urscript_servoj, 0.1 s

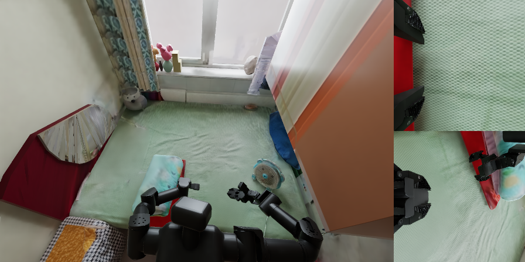R joints -15 -86 47 -116 -50 10 23, 379 -257 193, 35 61 -71, 87 -50 0, 0. L joints -45 19 -80 -78 -25 60 -66, 410 115 5, -1 8 -100, -100 0 1, 82. Camera -72 -18 1429, 65 3 -76, 7 -100 1
servoj([-0.2690, -1.5071, 0.8135, -2.0215, -0.8725, 0.1785, 0.4010]) # right
rq_move(255) # right
servoj([-0.7909, 0.3330, -1.3898, -1.3606, -0.4444, 1.0478, -1.1530]) # left
rq_move(0) # left

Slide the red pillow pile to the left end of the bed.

servoj([-0.8040, 0.4146, -1.4032, -1.3856, -0.4561, 1.0137, -1.1637]) # left
